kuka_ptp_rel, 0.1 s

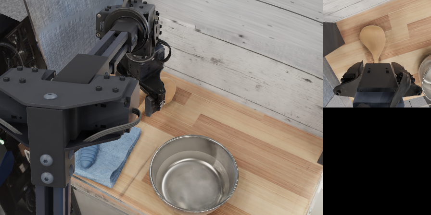R joints 21 29 -3 3 64 37, 357 135 50, -2 1 -100, -34 -94 -1, 51. Camera -14 -109 599, 53 29 -79, 48 -87 0

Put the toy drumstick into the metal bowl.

PTP_REL {A1 -0.24, A2 0.68, A3 0.56, A4 0.05, A5 -1.36, A6 -0.47}
GRIP(51.6)
